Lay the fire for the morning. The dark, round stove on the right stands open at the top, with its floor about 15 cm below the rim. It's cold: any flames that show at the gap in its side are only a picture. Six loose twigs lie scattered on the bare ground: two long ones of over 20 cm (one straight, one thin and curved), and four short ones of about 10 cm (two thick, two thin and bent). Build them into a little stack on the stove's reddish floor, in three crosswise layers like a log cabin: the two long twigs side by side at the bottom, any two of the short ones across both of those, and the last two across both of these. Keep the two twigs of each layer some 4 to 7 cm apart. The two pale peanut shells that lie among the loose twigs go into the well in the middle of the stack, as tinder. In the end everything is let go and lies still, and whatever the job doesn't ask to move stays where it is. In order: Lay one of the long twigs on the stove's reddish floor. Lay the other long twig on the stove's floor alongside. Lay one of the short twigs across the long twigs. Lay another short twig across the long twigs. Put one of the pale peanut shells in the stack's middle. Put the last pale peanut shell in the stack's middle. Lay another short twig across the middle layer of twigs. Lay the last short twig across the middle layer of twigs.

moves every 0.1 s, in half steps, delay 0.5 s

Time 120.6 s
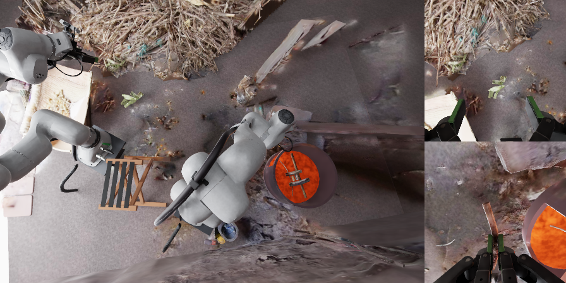C578 R573787311500600494583497444010e500658247 L354724401523587544588501452091e297682261

R524452488495586487490
R527454486495586487490
R529456483495586487490
R531458483495588487490
R532460480495588487490
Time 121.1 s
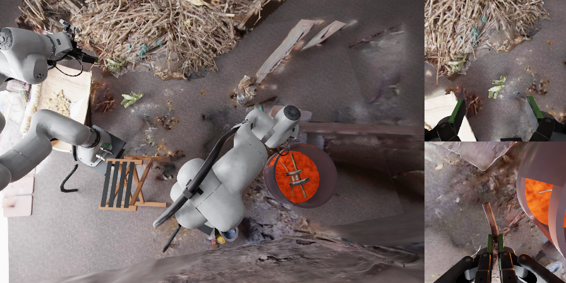C578 R576776309501600492541492409010e497656242 L354724401523587544588501452091e297682261

R534464480495586485490
R536466478495586485490
R537468475495586485490
R539470475496588484490
R543472472496588484490
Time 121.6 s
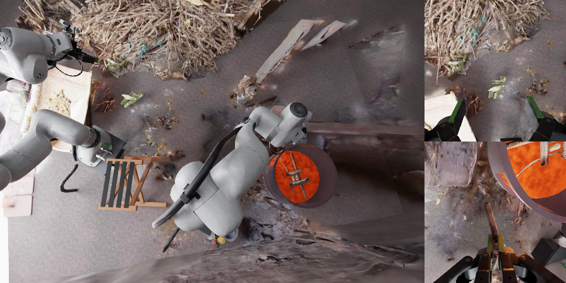C578 R579768306501599489488489401010e496656240 L354724401523587544588501452091e297682261

R544474467496588482490
R550478460496586482490
R558480456496586482490
R576490438496580484490
R593498422496572484490
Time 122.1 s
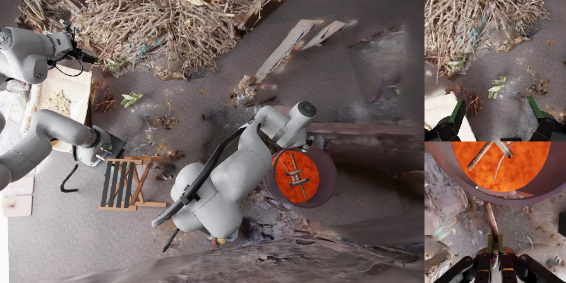C578 R586761300502599486433491426010e496656239 L354724401523587544588501452091e297682261

R613526403495550489490
R627552391494528493490
R636586393495514495490
R637612399495506495490
R628638414
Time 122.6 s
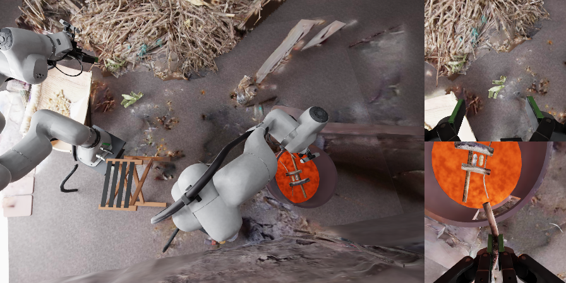C578 R595757290503599485407497464010e498656238 L354724401523587544588501452091e297682261

R617654428
R592658455
R572654473
R550632493
R536610504
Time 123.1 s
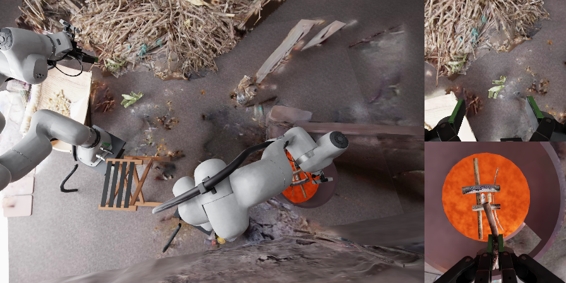C578 R614769267503598482403499477010e508659242 L354724401523587544588501452091e297682261

R527584510
R523564511
R521548510
R520540508
R520530508
